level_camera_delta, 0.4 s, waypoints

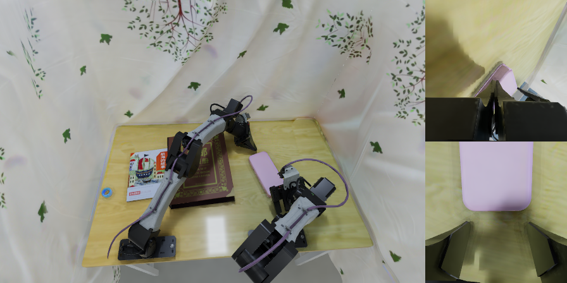R 247 882 328, -23 75 62, 94 1 34, 80. L 159 875 561, 75 66 -9, 66 -75 -2, 0. Camera 908, -2 83 56, 100 3 0

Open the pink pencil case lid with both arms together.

R500499503502499501500 L501501501500500500500
